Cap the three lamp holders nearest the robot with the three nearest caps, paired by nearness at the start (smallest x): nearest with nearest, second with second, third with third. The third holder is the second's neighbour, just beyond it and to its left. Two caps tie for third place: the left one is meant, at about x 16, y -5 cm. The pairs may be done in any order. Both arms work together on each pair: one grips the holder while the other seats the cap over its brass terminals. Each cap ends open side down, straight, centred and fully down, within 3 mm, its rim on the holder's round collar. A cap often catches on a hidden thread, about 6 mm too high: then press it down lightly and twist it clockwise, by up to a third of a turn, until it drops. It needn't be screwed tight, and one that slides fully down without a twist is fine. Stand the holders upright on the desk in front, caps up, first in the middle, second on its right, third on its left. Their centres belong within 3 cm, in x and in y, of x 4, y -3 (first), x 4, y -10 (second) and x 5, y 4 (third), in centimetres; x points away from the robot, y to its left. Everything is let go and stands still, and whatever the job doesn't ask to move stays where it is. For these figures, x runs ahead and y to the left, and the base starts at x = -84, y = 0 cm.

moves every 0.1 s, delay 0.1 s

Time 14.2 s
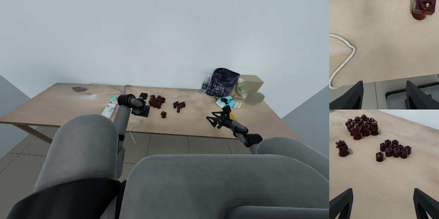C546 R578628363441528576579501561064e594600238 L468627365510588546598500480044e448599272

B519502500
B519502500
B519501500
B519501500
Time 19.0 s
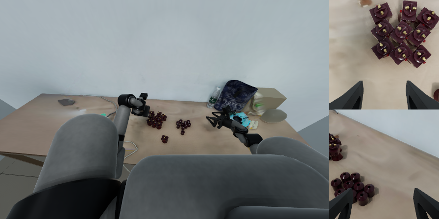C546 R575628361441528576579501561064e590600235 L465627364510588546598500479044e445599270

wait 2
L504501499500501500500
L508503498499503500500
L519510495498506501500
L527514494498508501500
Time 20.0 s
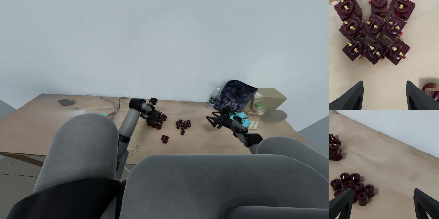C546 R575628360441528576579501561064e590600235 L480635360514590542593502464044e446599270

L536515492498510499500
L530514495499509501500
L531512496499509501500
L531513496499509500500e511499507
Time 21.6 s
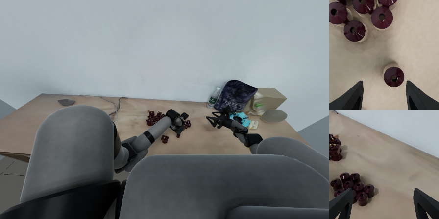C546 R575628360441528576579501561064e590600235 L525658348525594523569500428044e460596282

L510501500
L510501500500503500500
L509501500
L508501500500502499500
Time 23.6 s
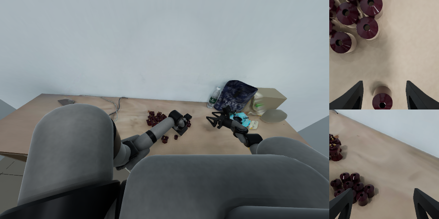C546 R575628360441528576579501561064e590600235 L527658347527593523565500424044e459595282

L483504487
L486501490
L487500491
L488501492
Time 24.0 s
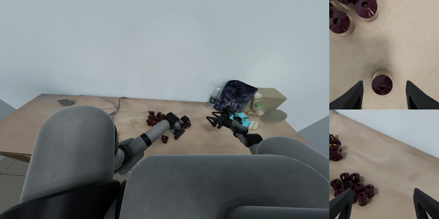C546 R575628360441528576579501561064e590600235 L523659343527594522565500424044e454596279

L489501493
L490501494
L490501495
L490500495
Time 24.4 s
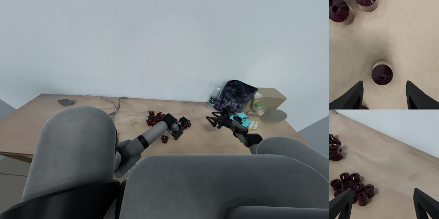C546 R575628360441528576579501561064e590600235 L520659341527594522565499424044e451596277

L491500495
L493501496
L495501498
L496500499
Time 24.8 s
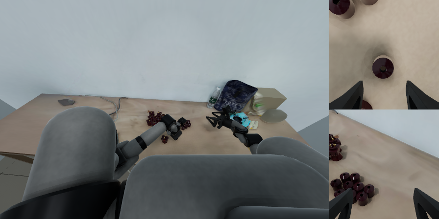C546 R575628360441528576579501561064e590600235 L519659340527594522565499424044e450596277

L496500499
L496500499
L496500499
L498500499
hold
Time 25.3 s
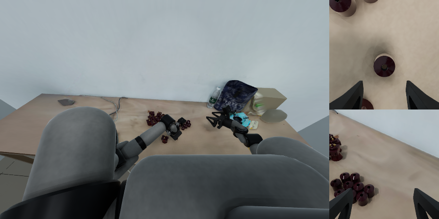C546 R575628360441528576579501561064e590600235 L518659340526594522565500424044e450596276

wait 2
L501502501
L501506501
L503513503
L504518503
L506516503501501500500
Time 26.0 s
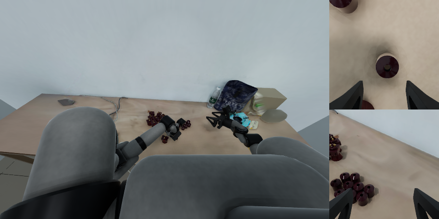C546 R575628360441528576579501561064e590600235 L517664341525594522566500425044e451596276

L508513503
L508512503
L506512503
L507510502
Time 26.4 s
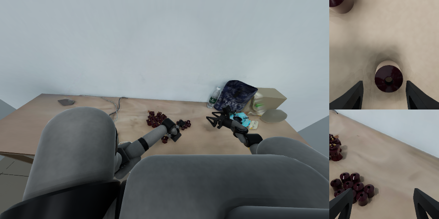C546 R575628360441528576579501561064e590600235 L519670342525594523566501425044e453597277

L507508502
L506504501
L504501501
L503499501
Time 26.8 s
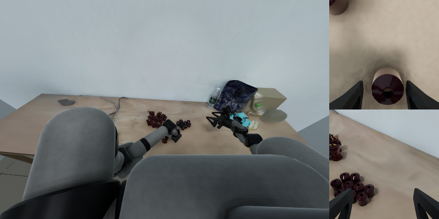C546 R575628360441528576579501561064e590600235 L520672342525594523566500425044e455597278

L503499501
L503499501
L502499500
L502499501500501499477
L501499501500501500477
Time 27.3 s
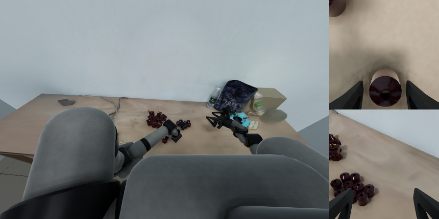C546 R575628360441528576579501561064e590600235 L521672342526594522565500424034e455597278

L499499501500500500488
L500499500500500500494
L500499500500500500494
L500499499500500500494
R495501499499499500487 L500499499500500500504
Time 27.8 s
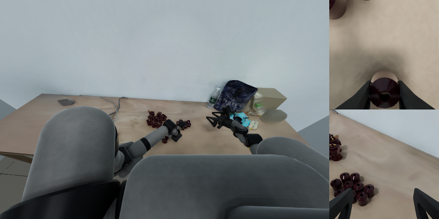C546 R575629360441528576579501561061e590600235 L521672342526594522565500424028e455597278

R491502497498497499487
R479508492497495498492 L498495499
R471510488497493496500 L497490498
R478509490497495498500 L498491498
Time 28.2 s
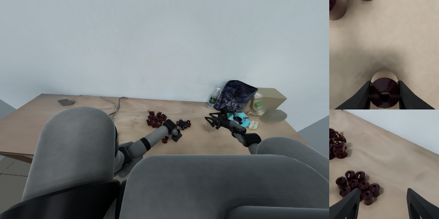C546 R566631357436532570574501567050e591600235 L521670342527594522565500424028e454596278

R481510490496496497500 L496489498
R475511489496494496500 L495485498
R466512487496492496500 L497481498
R482509491497496497500 L497488499
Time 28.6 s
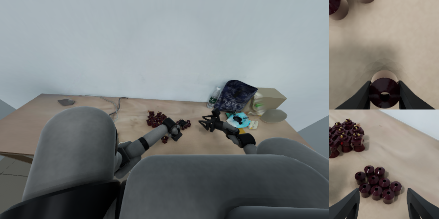C546 R557635354432537563569502573050e592599234 L521665341527594522564499423028e452596277

R482507492498497497500 L492489503
R476509490498495495500 L487488506
R466512486496492496500 L486485510
R482507493498496497500 L491489508
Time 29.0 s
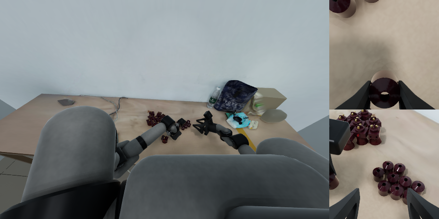C546 R546640348429543556563503578050e592599234 L517661342526594523565500424028e450594278

R483505495499496496500 L486489510500502500500
R476507493499494495500 L478487514
R466509488497492495500 L470484521500502501500
R482505494498496496500 L481488515
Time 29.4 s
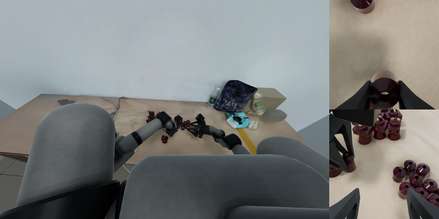C546 R535645344427549547555503583050e593598237 L509657348525594521563500422028e444589281

R483504496499496496500 L481488515
R477508493499495495500 L477488516500502499500
R467511488498493496500 L468486521
R482506495499496497500 L476488518
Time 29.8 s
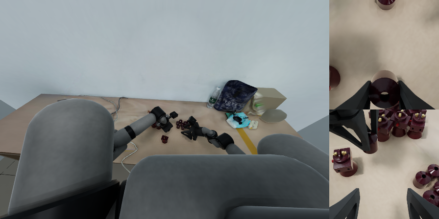C546 R526648339426554540549502587050e592598239 L502653353527594521561500421028e440584283

R482504498500496496500e501498512 L482492512500501500500
R479509495499495494500e500498515 L484493510
R472510490498494496500 L481491512
R485507496499497496500 L484493510
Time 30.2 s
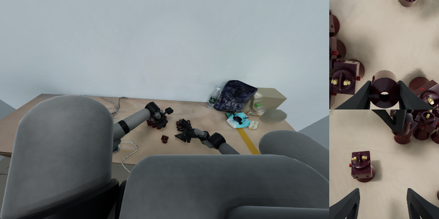C546 R515652335426559532541502591050e591599244 L495650358527594520560500420028e436579285

R487504499500498497500 L490495507
R487503499500498497500 L493496505
R487504497500498498500 L494496505500501500500
R491503499500498498500 L494496505
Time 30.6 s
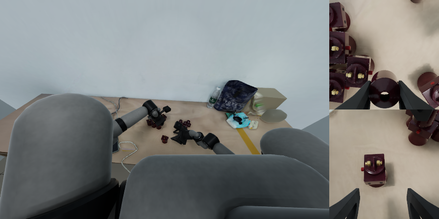C546 R509654334426561529537502593050e590599246 L493649359528594520559500420028e434577286

R493503500500498498500 L495497504
R494501500 L496498502
R497500501 L497498501
R497502500500499498500 L497498502
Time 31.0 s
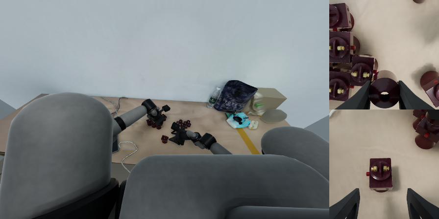C546 R507654333426562527536502593050e589600247 L492649360527594520559500420028e434576287

R495502499 L499498502
R493502499499499499500 L499498501
R495501500 L499498501
L499499501
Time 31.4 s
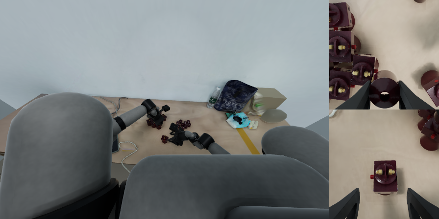C546 R505655332427563526535502594050e588600248 L492649360527594520559500420028e434576287

hold
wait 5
R499504501500499499500
R498507502
R496511503
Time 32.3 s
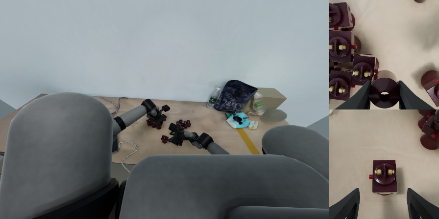C546 R505658333428565526535502594050e586601249 L492649360528594520559500420028e434576287

R493514504501498500500
R493513503
R494510503
R493507503
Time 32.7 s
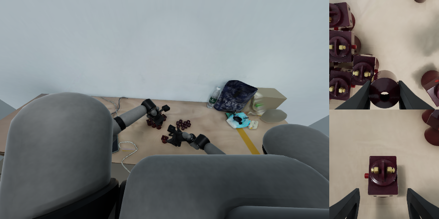C546 R503663334428565525534501594050e584602251 L492649360528594520559500420028e434576287

R493509501
R494507501
R495506502
R497502502
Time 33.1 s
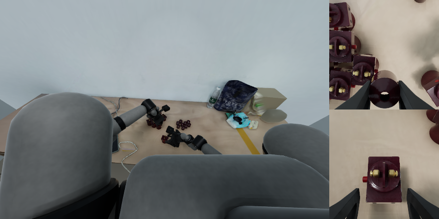C546 R501667335428565524533501594050e581603252 L492649360528594520559500420028e434576287

R498499501
R499497501
R499498501
R500498501501500501477
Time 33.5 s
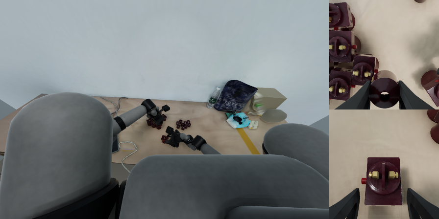C546 R501667335427564525533501594045e580603252 L492649360528594520559500420028e434576287

R500499500500500501477
R501500499500500500487
R501500499499500500494
R501500499499500500494
